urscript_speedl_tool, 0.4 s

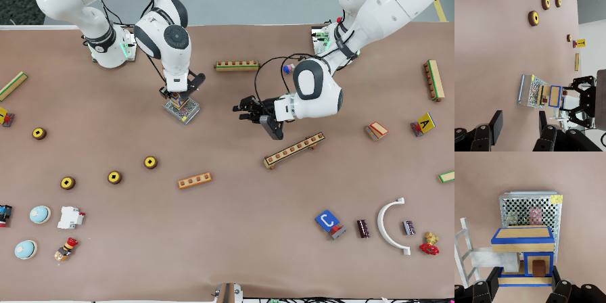R -228 921 605, -22 97 15, -61 -2 -79, 64. L 26 885 483, -84 51 18, -48 -85 19, 48. Camera 1038, -2 94 35, 100 2 0

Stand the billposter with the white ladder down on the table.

speedl(in_tool([0.000, -0.001, 0.000, 0.00, -0.01, 0.00]), a=5) # right
rq_move(188) # right
speedl(in_tool([0.000, 0.000, 0.000, 0.00, 0.00, 0.00]), a=5) # left
rq_move(117) # left
